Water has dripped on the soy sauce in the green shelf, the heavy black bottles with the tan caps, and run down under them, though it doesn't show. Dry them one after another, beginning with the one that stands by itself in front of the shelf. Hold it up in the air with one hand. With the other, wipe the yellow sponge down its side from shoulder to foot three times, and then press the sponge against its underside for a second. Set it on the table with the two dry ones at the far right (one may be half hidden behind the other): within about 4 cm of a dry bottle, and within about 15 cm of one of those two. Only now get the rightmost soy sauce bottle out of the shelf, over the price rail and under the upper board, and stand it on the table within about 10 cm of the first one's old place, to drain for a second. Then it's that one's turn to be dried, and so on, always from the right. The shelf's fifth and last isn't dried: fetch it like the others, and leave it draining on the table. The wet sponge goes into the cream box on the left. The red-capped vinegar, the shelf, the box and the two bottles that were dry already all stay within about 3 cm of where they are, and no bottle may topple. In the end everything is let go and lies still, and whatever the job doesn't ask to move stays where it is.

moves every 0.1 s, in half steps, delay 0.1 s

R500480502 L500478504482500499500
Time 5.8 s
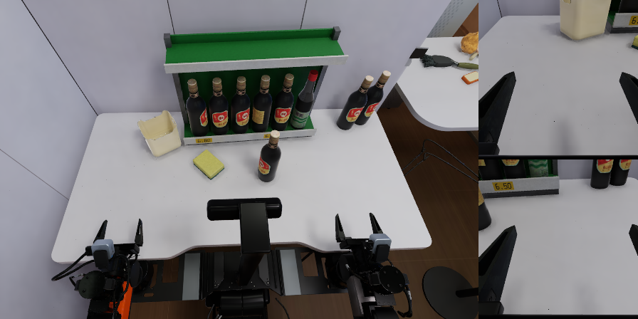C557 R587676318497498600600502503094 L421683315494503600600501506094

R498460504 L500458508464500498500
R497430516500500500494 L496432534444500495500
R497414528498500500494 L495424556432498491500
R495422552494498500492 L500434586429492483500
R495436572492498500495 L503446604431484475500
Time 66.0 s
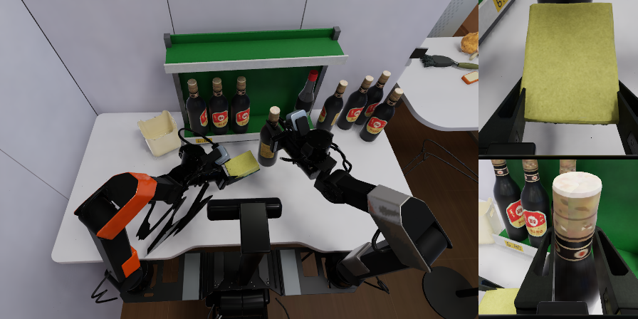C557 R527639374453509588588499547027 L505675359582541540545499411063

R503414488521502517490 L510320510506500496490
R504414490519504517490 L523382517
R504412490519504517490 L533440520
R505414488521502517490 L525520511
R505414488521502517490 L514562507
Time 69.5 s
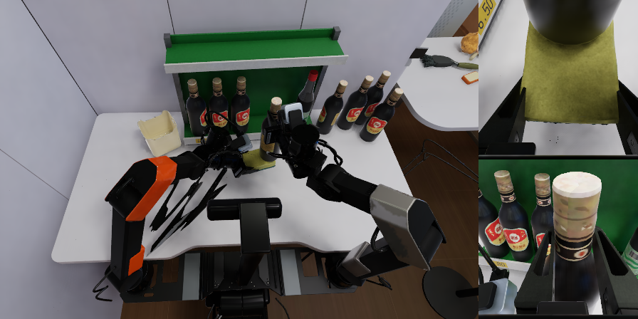C557 R527630374475509596597498526027 L518687367579554528533500406063

R540420500517500519490 L496500504
R556420505517502517490 L496498504
R572420509519504517490 L496498504
R582424510519504517490 L498498504
R593428515519504515490 L498496502
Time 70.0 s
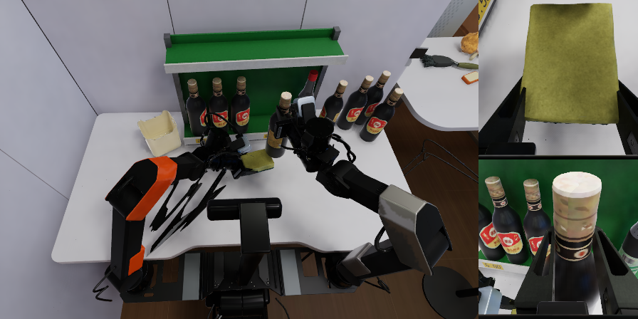C557 R537629378473509596596501528027 L518687367579554528533501406063

R599424515519504515490
R570422505521506513490
R538422494523506511490
R511426487523500511490
R503426484521498513490
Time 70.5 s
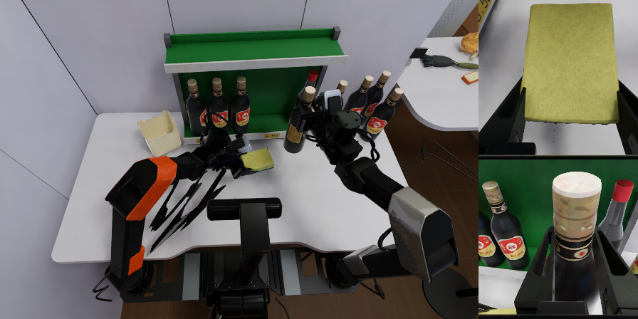C557 R549629382475510596597502525027 L518687367579554528533501406063

R503426484521498513490
R505424484521498511490
R505424484523500511490
R505424486523500511490
R505424486523500511490
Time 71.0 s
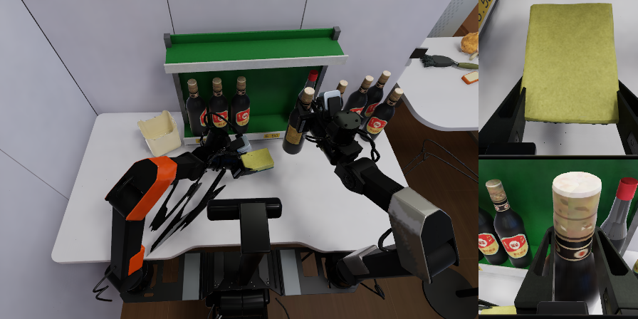C557 R549629382475510596597503525027 L518687367579554528533501406063

R503424486523500511490
R503424486521500511490
R536436498523506511490 L474500491
R566448509524512509490 L449500481
R605464525524522507490 L418494464500494494490
R627476532524528505490 L404488451505490488490
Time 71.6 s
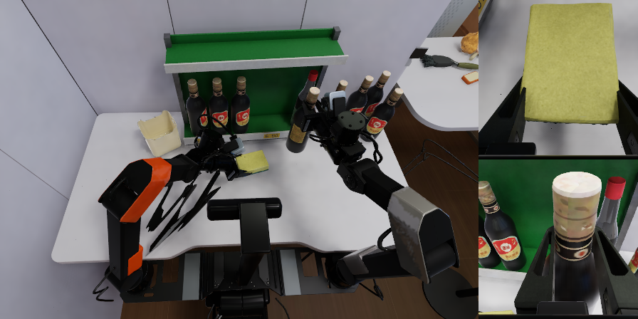C557 R558632385480509598598503520027 L510687364580553529534501406063

R632480536524530503490 L401488435507486484490
R632482538522528501490 L407488431507484482490
R628484540522528501490 L427492438505488484490
R630484540524528499490 L444494453505490488490
R628486546522528497490 L471498475502494494490
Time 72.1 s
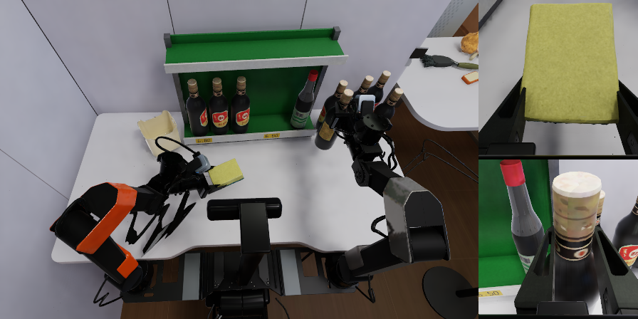C557 R588642395502507600600502498027 L490684351583539540544501410063

R626490550520528497490 L488502489
R603486557520522495490
R585480564522516495490
R549472556524508495490
R522470545524502497490
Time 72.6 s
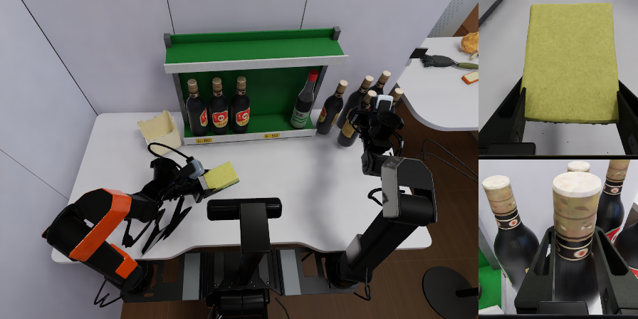C557 R611653408519507598598500481027 L489684349583539541544500410063

R505480526518500497490
R499484512514498497490
R498490506508498498490
R500506504500500500490
R498502502500500500527
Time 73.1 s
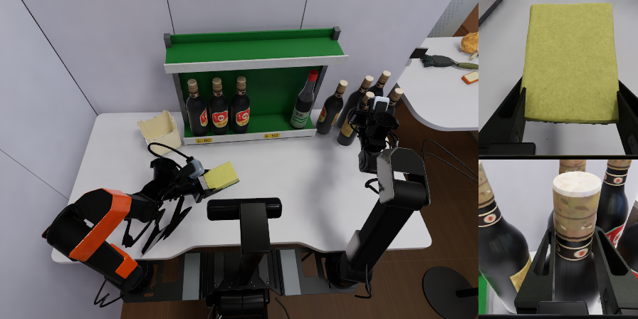C557 R612659412519507598598500481027 L489684349583539541544500410063

R500498502502500500527
R500496500502500500522
hold
hold
hold
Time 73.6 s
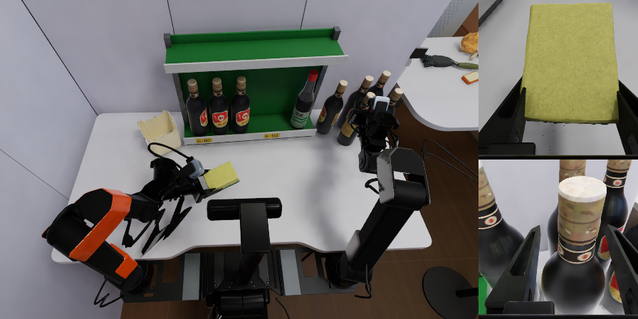C557 R612658412519506598598500481053 L489684349583539541544500410063

hold
R493498474
R487496447
R461490442502496500500
R436476451504490500500
R402472463504484500506
R381470470504482500506
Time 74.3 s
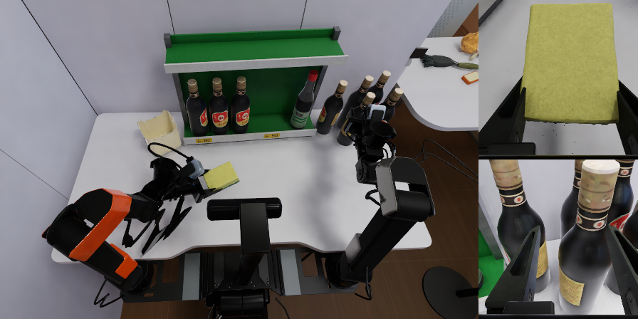C557 R602657402515506599599500485055 L489684349583539541544500410063

R365474481504480500500
R362478487504480500500
R360484493502478500500
R360484497502478500500
R362482499504480500500
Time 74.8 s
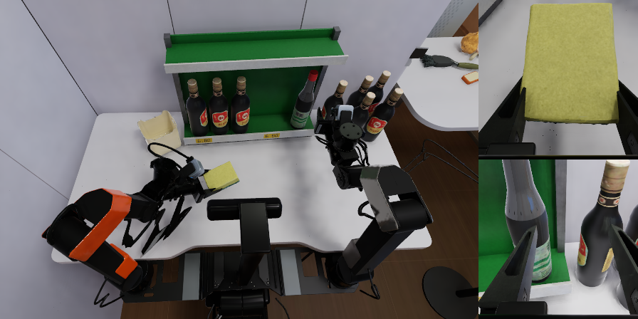C557 R571652399500504600600500500058 L489684349583539541544500410063

R362486499502480500500
R360494501500480500500
R360494501502480500500
R360492501502480500500
R360496501500480500500
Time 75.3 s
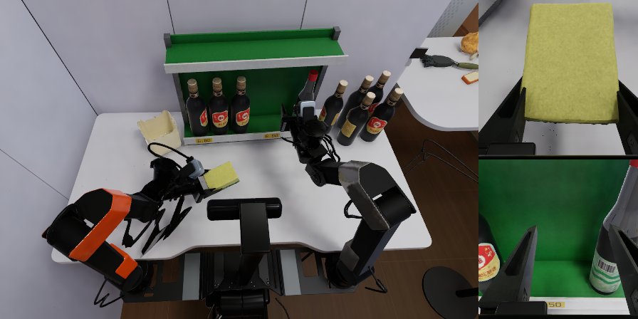C557 R540648399486501599599500514058 L489684349583539541544500410063

R362496501500480500500
R364496501500480500500
R390500501500484500500
R414502502500490500500
R454506502
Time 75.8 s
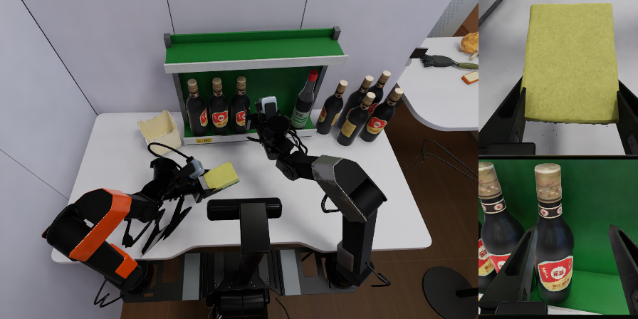C557 R513646399473500596596501527058 L489684349583539541544500410063

R480506501
R496504502
hold
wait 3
R493502522
R488504541
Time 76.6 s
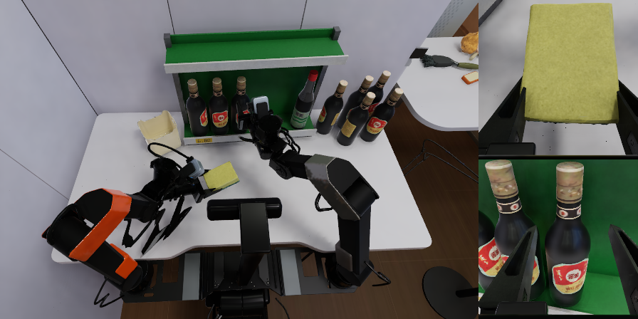C557 R510646400472500596596501528058 L489684349583539541544500410063

R481510563500498498493
R480514577498500498493
R483516571498502498490
R483516557498500498493
R490514534498500500460
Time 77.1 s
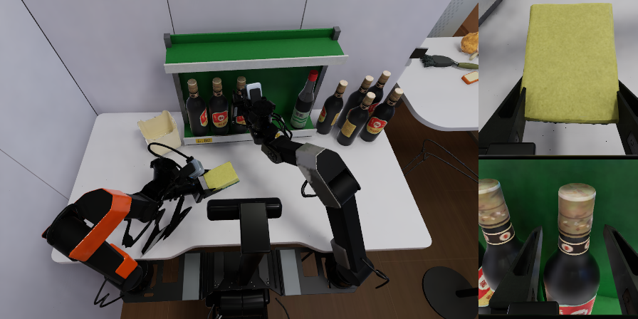C557 R505646414471500596596500529046 L489684349583539541544500410063

R497510516500500500460
R498506504500500500468
R498506502500498498472
R498506502500498498472
R498506500498498498472
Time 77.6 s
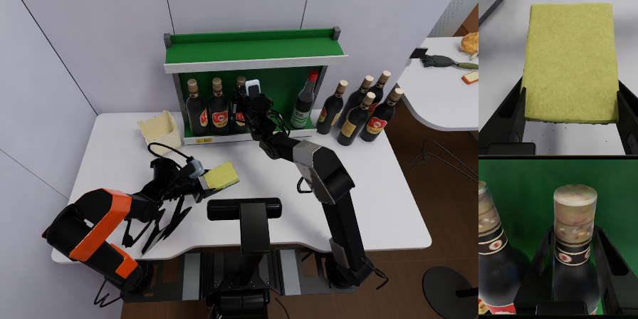C557 R505647416472500596596501528028 L489684349583539541544500410063

R496506500
R496504500
R500470494506498504490
R504436490513500511490
R505410486515500511490
R507384484517498513490
R511354477517498513490
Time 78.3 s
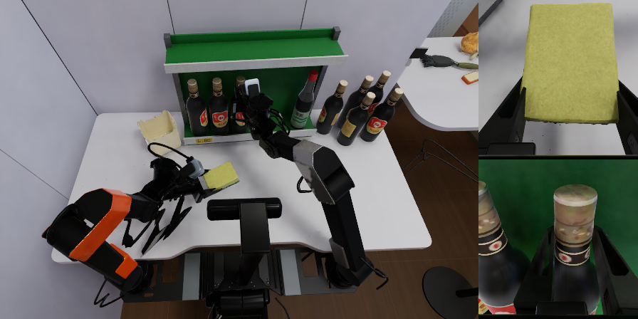C557 R505646417472503596596500528028 L489684349583539541544500410063

R512326467521498515490
R517332431525500519490
R521354399527500521490
R525396363521494519490
R528424345517488517490
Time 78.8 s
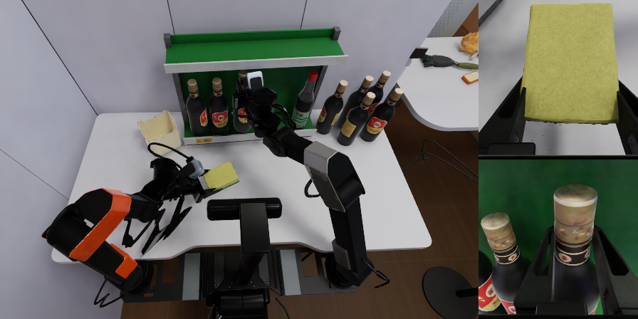C557 R507636405472502596596499528028 L489684349583539541544500410063

R551446352517476515490
R573456365521466517490
R595470391523460517490
R609486409523456513490
R591494436523468513490
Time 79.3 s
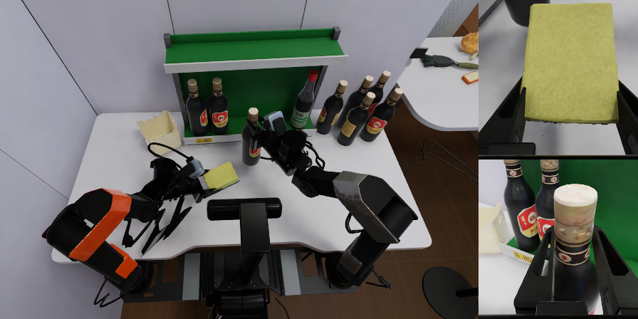C557 R517649377441504580581501559028 L489684349583539541544500410063

R572498457521482513490
R535490478519492511490
R517490489516496509490
R504498498508500504490
R502518504498500498490
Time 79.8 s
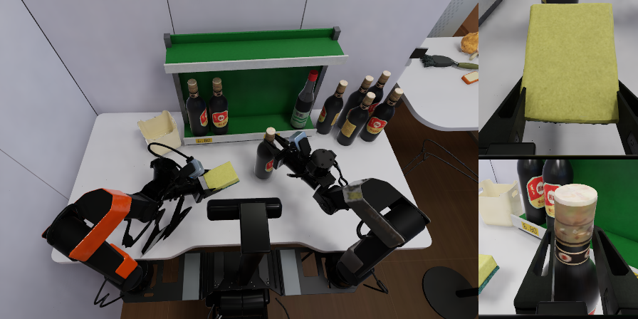C557 R526657372435500576576501565028 L489684349583539541544500410063

R500514502496500498522
R502510500498500498523
R502504498500500500518
hold
hold
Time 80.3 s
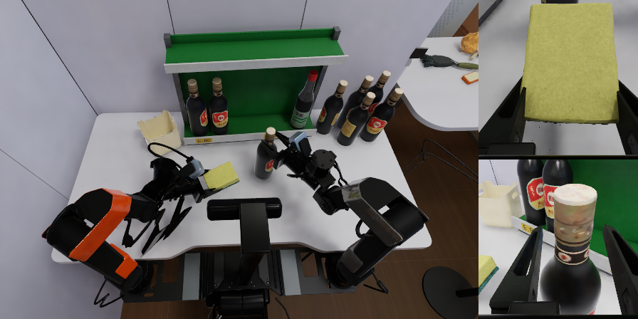C557 R526657372435499576576500565049 L489684349583539541544500410063

hold
hold
hold
hold
hold
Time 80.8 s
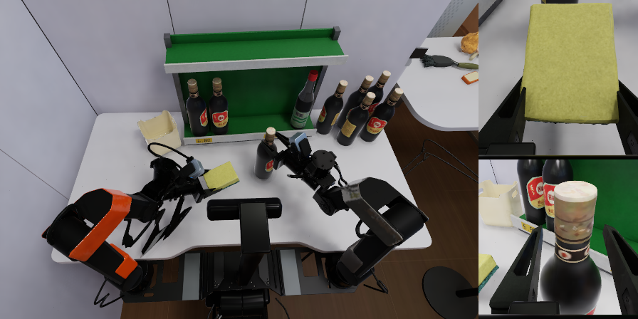C557 R526657372435500576576500565049 L489684349583539541544500410063

hold
R500500500498500498500 L510484506
L517468511
R500498500498500498500 L527444517
R500494502498500498500 L537428518
R500492502 L541418520
R498490500500500498500 L543416520
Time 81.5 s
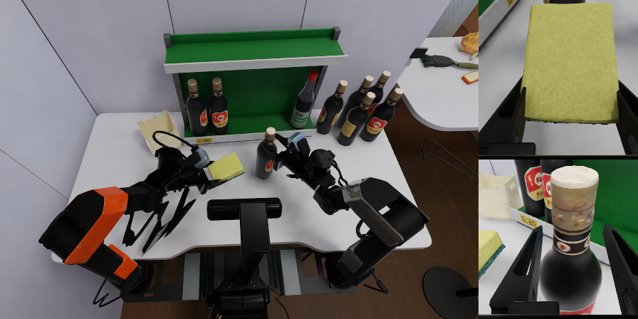C557 R526659372435505576576501565049 L495673354582540541545500411063

R498492500 L545422522
R498492500500500498500 L547430522
R498492500500500500460 L541454520
R498490500500500500460 L535472516
R498490500502500500465 L522488507
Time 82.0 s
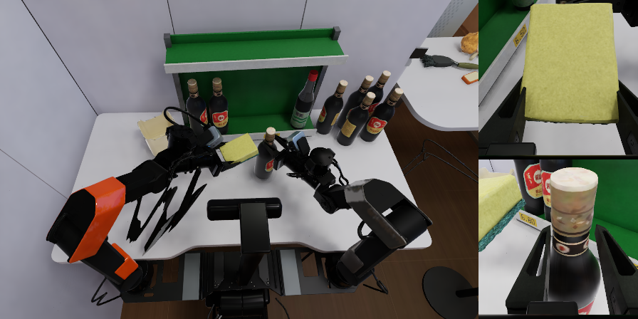C557 R526659372435507576576501565028 L504658359582538542545501411063

R500492500502500500472 L510498500
R500476500506500504472 L504502498
R498458498510500506472 L502502498
R500434496516498509490 L502502498
R500408494521498513490 L502502498
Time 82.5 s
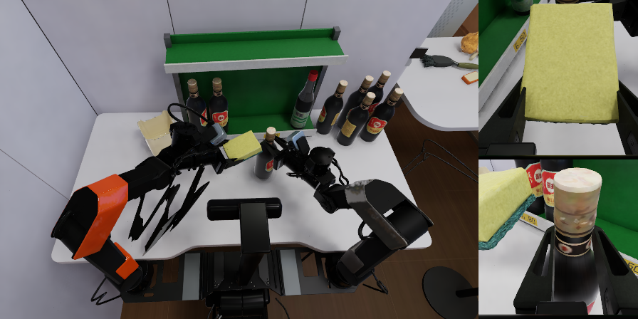C557 R526659372435508576576501565028 L505657359583538542545501411063

R502362494521500513490 L502502498
R502316492523500513490 L502502498
R502322490529500517490
R505350486533498520490
R503402488525498515490
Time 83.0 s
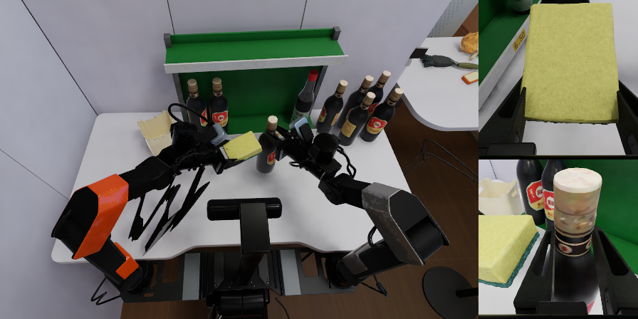C557 R526644372435507576576500565028 L505657359582538541545500411063

R502434492517500511490
R502434492519500511490
R502428492521500513490
R502428492521500513490
R500426492521500513490
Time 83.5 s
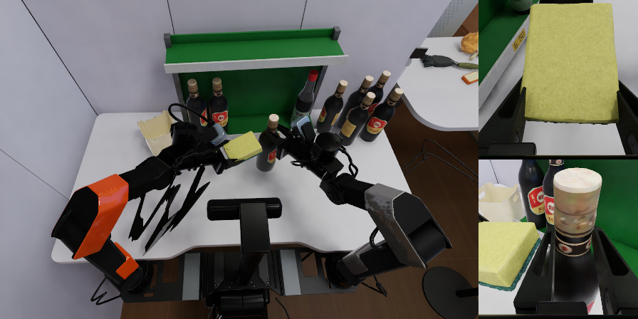C557 R526646372435508576576501565028 L505657359582538541545500411063

R500426492521498513490
R500426492521498513490
R500426492521498513490
R502426492521500513490
R502426492521500513490
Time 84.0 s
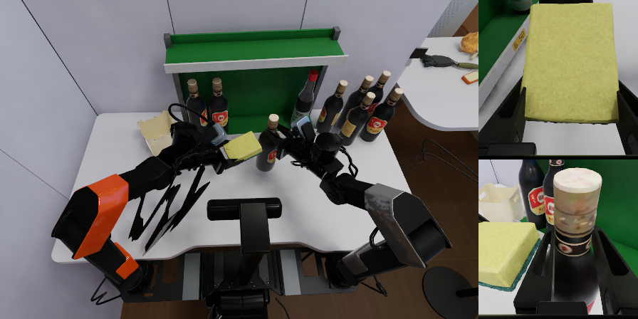C557 R526646372435508575576501565028 L505657359582539541545500411063

R502424492521500513490 L518502509
R502422492521502513490 L533504520
R502420492521504513490 L527532515
R500418490521504513490 L512558509
R499414488521502513490 L504594502
R497408488523500515490 L504622500
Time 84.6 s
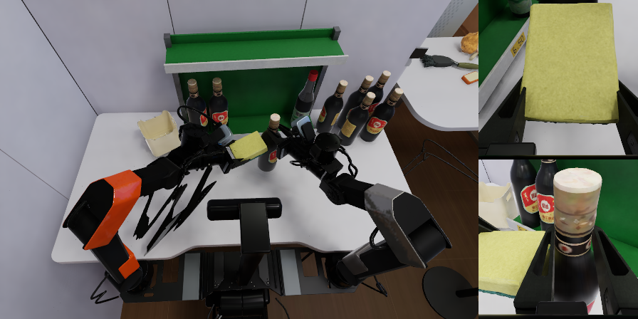C557 R528647373440511579579500561028 L510663362583535543545502411063

R495400486525500517490 L502644498494500504490
R493398484525500517490 L502644498494500504490
R493400482525498517490 L500612496
R493402482525498517490 L498588496
R495402484523500517490 L479518487
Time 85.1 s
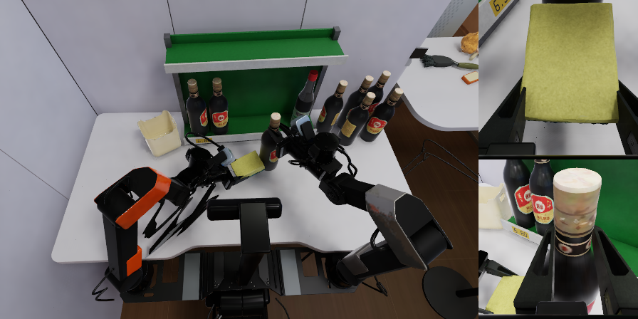C557 R528645373442510581581500558028 L510692363583537542545501411063

R497404486523500517490 L459466476
R497404486523500517490 L465384482
R501408488523502515490 L478336495
R501412488521502515490 L500314504508500494490
R501412488521502515490 L510320508506500496490
